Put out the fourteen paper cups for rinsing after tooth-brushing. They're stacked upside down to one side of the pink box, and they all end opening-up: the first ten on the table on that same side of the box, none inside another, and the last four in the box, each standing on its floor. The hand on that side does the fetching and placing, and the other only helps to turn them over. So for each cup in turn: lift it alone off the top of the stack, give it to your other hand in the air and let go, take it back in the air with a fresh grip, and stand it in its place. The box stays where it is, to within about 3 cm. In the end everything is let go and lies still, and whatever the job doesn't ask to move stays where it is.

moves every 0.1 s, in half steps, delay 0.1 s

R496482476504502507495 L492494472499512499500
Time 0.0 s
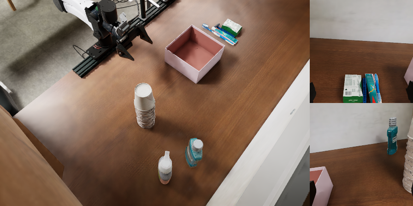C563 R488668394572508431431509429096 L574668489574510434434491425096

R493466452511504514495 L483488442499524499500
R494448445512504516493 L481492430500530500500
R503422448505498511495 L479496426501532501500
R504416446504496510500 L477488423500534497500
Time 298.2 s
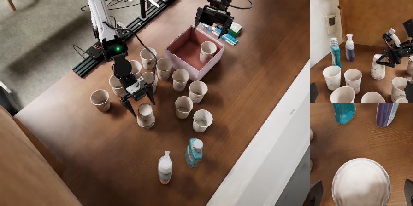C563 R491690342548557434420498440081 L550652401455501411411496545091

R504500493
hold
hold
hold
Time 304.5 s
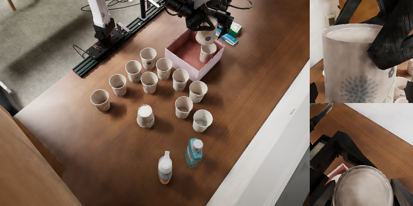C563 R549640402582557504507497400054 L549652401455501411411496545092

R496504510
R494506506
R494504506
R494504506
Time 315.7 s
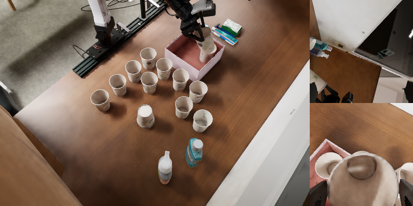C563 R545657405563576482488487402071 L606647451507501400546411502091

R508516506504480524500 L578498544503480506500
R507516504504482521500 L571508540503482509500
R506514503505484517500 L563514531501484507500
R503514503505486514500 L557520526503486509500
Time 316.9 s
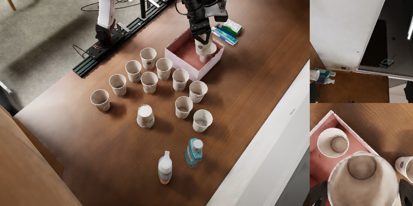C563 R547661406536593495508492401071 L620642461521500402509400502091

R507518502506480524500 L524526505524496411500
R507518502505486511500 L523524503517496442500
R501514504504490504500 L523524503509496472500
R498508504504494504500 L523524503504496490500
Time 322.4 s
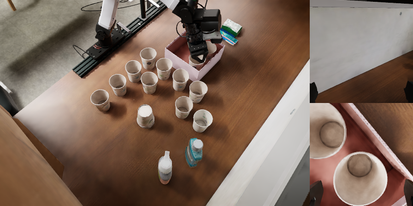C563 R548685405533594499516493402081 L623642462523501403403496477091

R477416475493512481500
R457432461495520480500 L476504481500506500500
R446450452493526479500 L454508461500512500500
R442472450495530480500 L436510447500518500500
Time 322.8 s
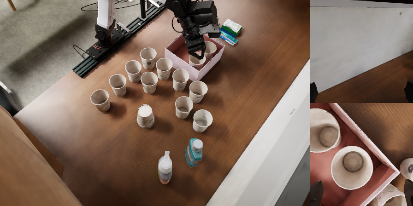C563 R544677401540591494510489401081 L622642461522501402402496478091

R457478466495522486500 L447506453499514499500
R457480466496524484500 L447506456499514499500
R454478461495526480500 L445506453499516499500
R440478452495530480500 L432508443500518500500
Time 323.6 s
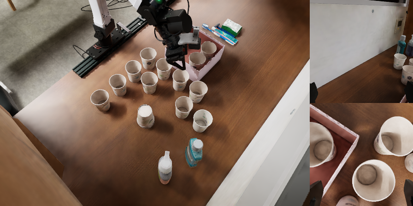C563 R529679389549584479484485402081 L603645446504501400400496496091

R457478466496522484500 L450506456500514500500
R460478466496522484500 L452506458499512499500
R456480462496524482500 L446508455499512499500
R445484453495528480500 L434512445499516499500
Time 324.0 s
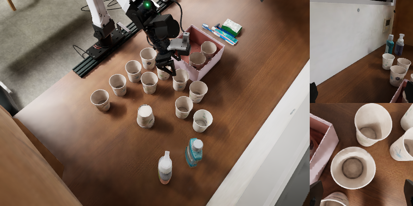C563 R519680381552580470469484406081 L593646437494501400400496506091

R460480469496522482500 L452512458500512500500
R463482472498520483500 L454514458500512500500
R458482468498522480500 L449518452501514501500
R449484458496526479500 L436522442501518501500
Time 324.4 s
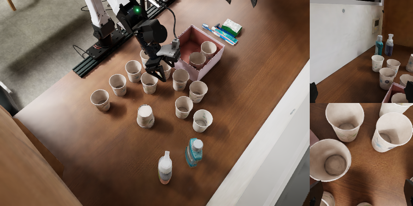C563 R511681375552576461457484411081 L583645430485501401401497515091

R463482472496520482500 L455522452501512501500
R464484474498518480500 L460526449501512501500
R460484466496520479500 L456524445501512501500
R449484458496524479500 L444524435501516501500
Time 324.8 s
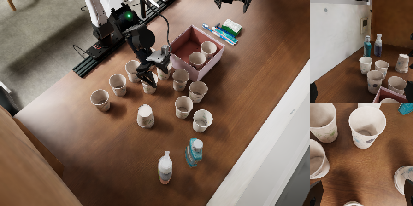C563 R504681369553571454446486417081 L574647424478501403403496522091

R464484474498518483500 L460514447500512500500
R465482475498518483500 L465508445499512499500
R461482468496520479500 L459508440497514500500
R452484461495524477500 L448512434497516500500
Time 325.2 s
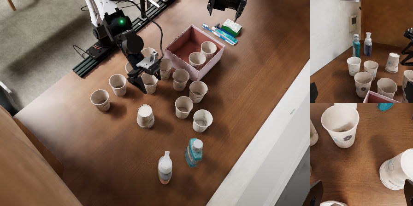C563 R497682363551567446436488424081 L565649417469502405405496530091

R464486474496518482500 L458512447500512500500
R472486479498514483500 L466512452500510500500
R478482480498512483500 L473508454499508499500
R478484480498512486500 L473512454500508500500
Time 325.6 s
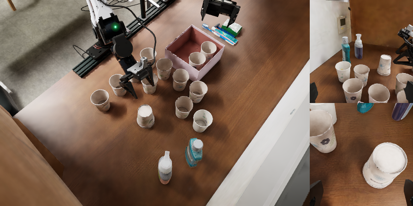C563 R490683358549562439427491432081 L557650410462501407408496538091

R482488484499510487500 L477514458501508501500
R485490487500510489500 L483512464500506500500
R488494490502508490500 L487512469500506500500
R490494493502506490500 L487514471
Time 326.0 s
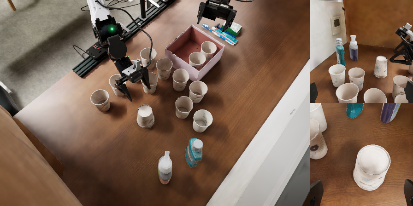C563 R486682354548559435423493437081 L552650406458501409409497542091

R490496493500506492500 L487514471
R490494493500506492500 L487514471501504501500
R490496493500506492500 L488512470501506501500
R494494494500504492500 L494512473
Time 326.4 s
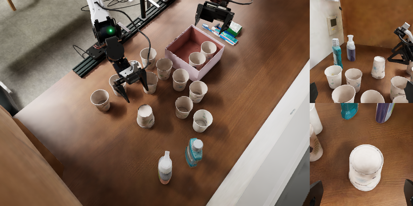C563 R484683353547558434421495439081 L550651404456501410410497543091

R499494499502502493500 L495512477
R500492500 L498514480
R501492501 L499514482
R503492500 L498514483
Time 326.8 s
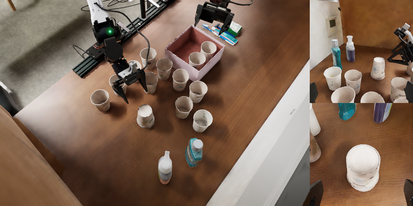C563 R483683353547558433420495440081 L550650403456501410410497544091

R503492500 L498514483
R501492499 L499512487
R500492500 L499506493
R500492500
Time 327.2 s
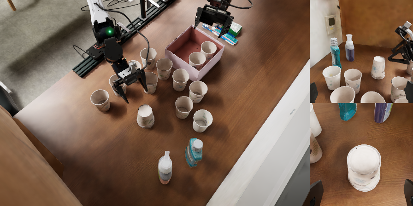C563 R483683353548558434420497440081 L550652401455501411411496545091

R501492499
R500492500
R500492500
R501492499
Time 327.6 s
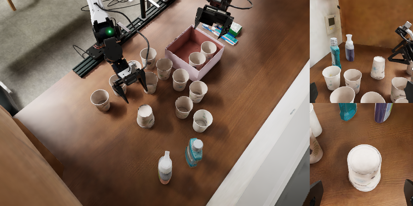C563 R483683353548558434420498440081 L549652401455501411411496545092

R500494497
R500496497
R500496497
R500496497
R500496497
R501496499
R500496497
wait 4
R512512483
R522526468
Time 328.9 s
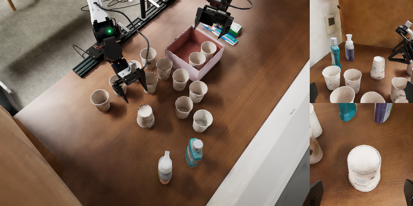C563 R484682352548556433420498440081 L549652401455501411411496545092

R528542463
R523550469
R523542475
R517528483
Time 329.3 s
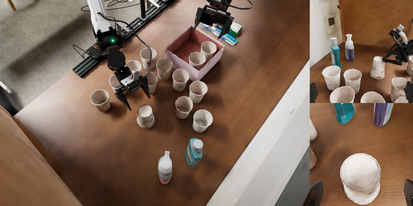C563 R487687346549556433420498440081 L549652401455501411411496545092

R515524486
R515524486
R515526486
R513526488
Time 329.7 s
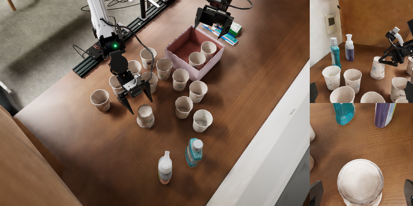C563 R488689344549556433420498440081 L549652401455501411411496545092

R513524488
R513524488
R514524489
R511522495
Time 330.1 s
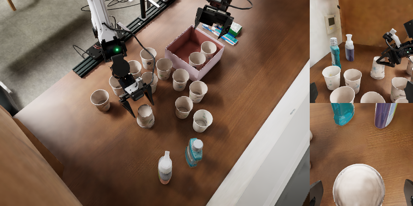C563 R490691342549556433420498440081 L549652401455501411411496545092

R509518497
R507514499
R507514499
R506514500
R506516500
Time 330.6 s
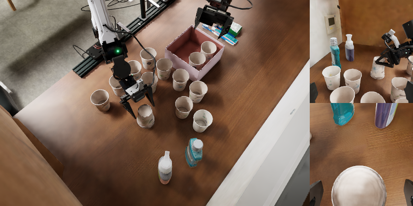C563 R490692341549556433420498440081 L549652401455501411411496545092

R503512500
R501508499
R501502499
hold
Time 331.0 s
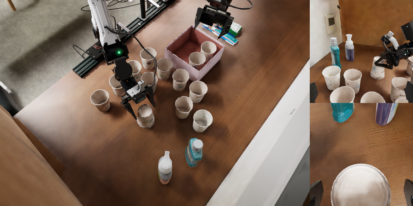C563 R491693341548557433420498440081 L549652401455501411411496545092

hold
R500500500499500501495
R500500500500500500495
R501500501500500500490
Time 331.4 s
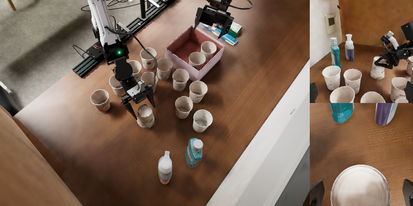C563 R491693341548557433420498441077 L549652401455501411411496545092

R500500503500500500490
R499500501500500500490
R499502501500500500490
R499500501500500500490
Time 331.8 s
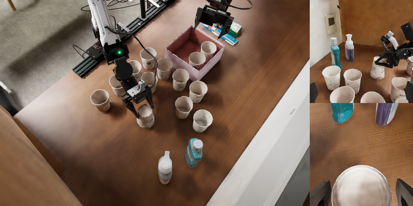C563 R491693341548557433420497441061 L549652401455501411411496545092

R499502501500500500490
R499502501500500500490
R499502501500500500490
R499502501501500501495
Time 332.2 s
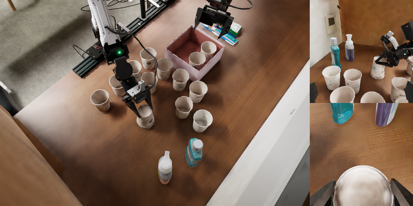C563 R491693341548556433420497441053 L549652401455501411411496545092

R499502501501500501495
R501492499500500500495
R503480494497500497505
R504458493
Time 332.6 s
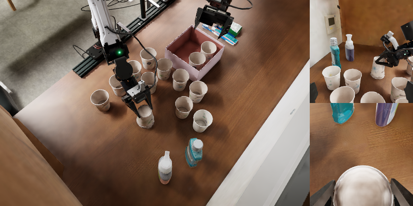C563 R491693341548557433420497441053 L549652401455501411411496545092

R504438490
R506410489494502497500
R506388486490502496500
R507374487487500495500
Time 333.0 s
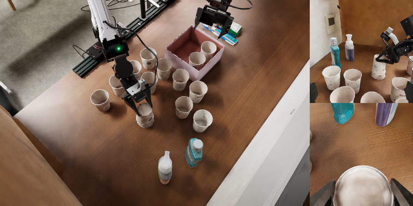C563 R491688341547560435420499441053 L549652401455501411411496545092

R504374490489500494500
R510374502492498497500
R512376510493498498500
R533392526492484497500
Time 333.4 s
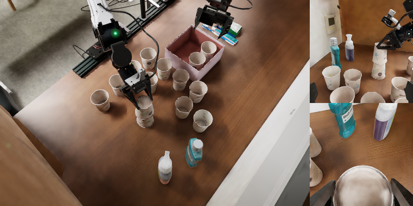C563 R492671342547560436420498440053 L549652401455501411411496545092

R548410539490472496500
R546440539493470496500
R552450549494464497500
R559448557493462496500
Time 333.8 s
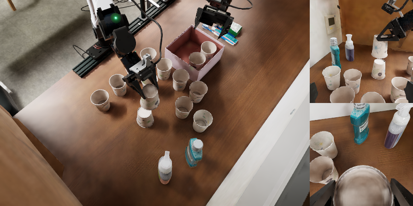C563 R498663347554560441427499432053 L549652401455501411411496545092

R564442558490460496500
R563438561490458493500
R563438564492458494500
R562442562492460494500
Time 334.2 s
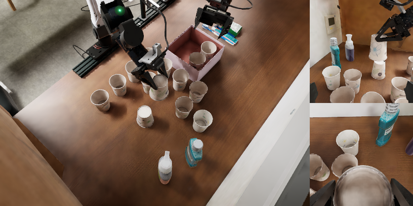C563 R506659354563560451439499421053 L549652401455501411411496545092

R563440564492458494500
R562442565492458494500
R559446562493458493500
R561450564493458493500
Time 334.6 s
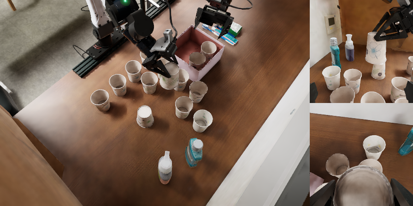C563 R517653364573559465458499409053 L549652401455501411411496545092

R562454565494458494500
R562460562496458496500
R561464564497458497500
R562466565497458497500
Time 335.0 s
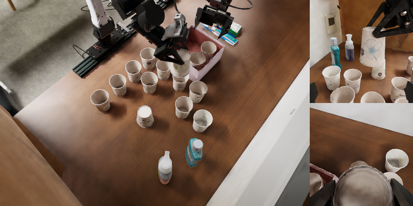C563 R526648373579558479476499403053 L549652401455501411411496545092

R559466562499460496500
R558466567499460496500
R556468571499458496500
R552472566497462494500
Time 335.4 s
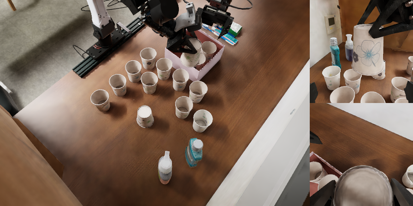C563 R536644382581559495494499400053 L549652401455501411411496545092

R548476568497474494500
R541482569499484496500
R535484563500492497500
R522484535
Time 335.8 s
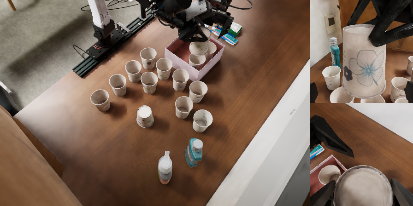C563 R543643392582558504507498400053 L549652401455501411411496545092

R515486524
R514486523
R513486529
R509488524
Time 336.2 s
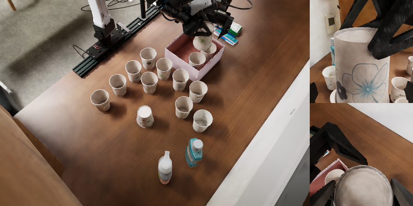C563 R546642397582558505507498400053 L549652401455501411411496545092

R505490520
R504490518
R504490518
R504492518
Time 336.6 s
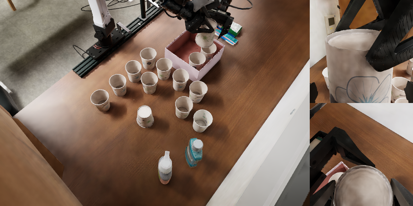C563 R548642400582558504506498400053 L549652401455501411411496545092

R504492518
R500492514
R497494508
R496494504
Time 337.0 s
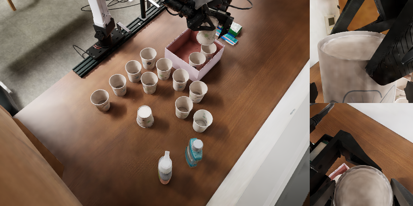C563 R550642403582558504506498400053 L549652401455501411411496545092

R494492506
R494494506
R494494506
R494494506
R494496506
R496498504
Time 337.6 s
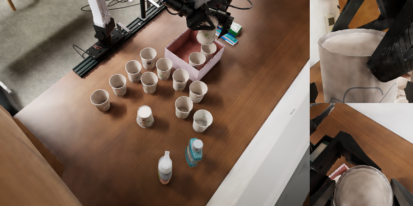C563 R549641403582557503506498400053 L549652401455501411411496545092

hold
hold
hold
hold
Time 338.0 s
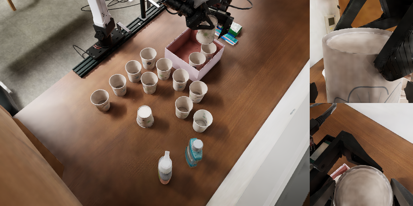C563 R549641403582557503506498400053 L549652401455501411411496545092

hold
L500500500500500500495
L501500499499500499495
L500500500500500500490
L500500500500500500490
L501500499500500500490
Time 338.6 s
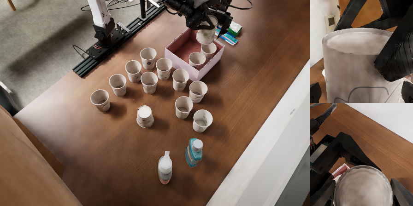C563 R549641403582557503506498400053 L549652401455501411411496545082

L500500500500500500490
L500500500500500500490
L500500500500500500490
L501500499500498500490
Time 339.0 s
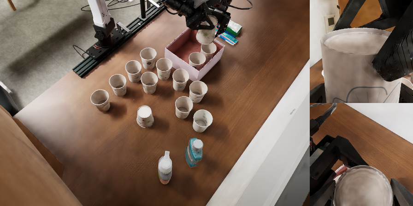C563 R549641403582557503506498400053 L549652401455501411411496545068

L501500499500498500490
L501500499500498500495
R500500500500498500539 L503500500500498500495
R500500500500498500539 L501500499500498500495
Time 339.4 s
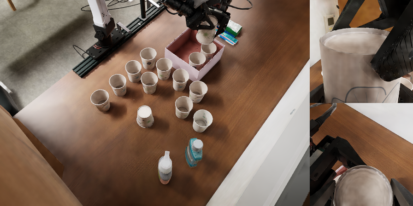C563 R549641403582557503506498400062 L549652401455501411411496545066

R475482499500498500521 L500500500500500500505
R451464497
R451456497
R448452494495504491500
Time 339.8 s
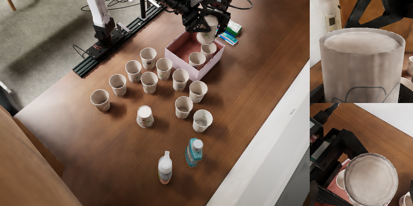C563 R544640404581559505506500400092 L550652401456501410411496544066

R448462497493508490500
R453488503495520486500 L499500501520500542500
R466512502495530483500 L499500501542500582500
R479536501498542483500 L499500501559500618500
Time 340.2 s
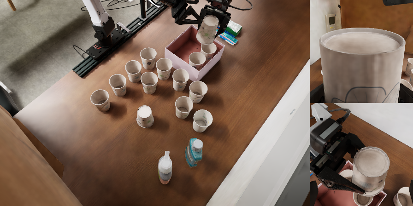C563 R535633406588548497500494400092 L550652401456501410412481543066

R483550502500546486500 L499502501567500635500
R483552497503550486500 L499502501573502643500
R480548491502554484500 L499502501575502646500
R481544485500556483500 L499502501575500649500
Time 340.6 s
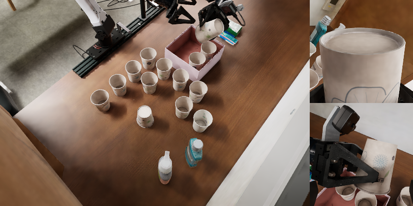C563 R534638411591538484485494401092 L550653401456501410439426529066

R481544483500558483500 L500502500575500649500
R499544467500550489500 L500502500577500651500
R515544458502542493500 L499502501573502641500
R518536458501532499500 L499502501555500608500
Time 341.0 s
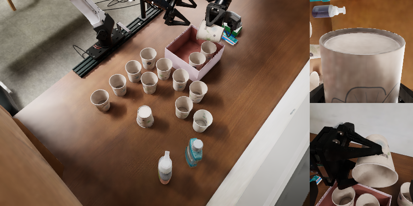C563 R534643413590526466466496406092 L550655401456502410505400496066

R519538465501522504500 L499502501535500569500
R521528469500514506500 L500502500520500539500
R522524474498510504500 L499502501511500520500
R522518477500508503500 L499502501507500510500
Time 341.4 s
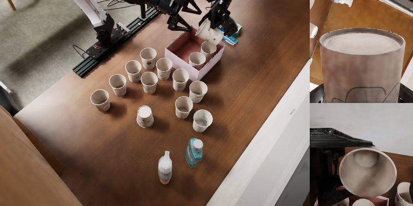C563 R537648410588526459459497409092 L549656401455502411539410479066

R519508476499508501500 L499502501504500504500
R518506475500508503500
R519502474499508501500
R522494474499506499500
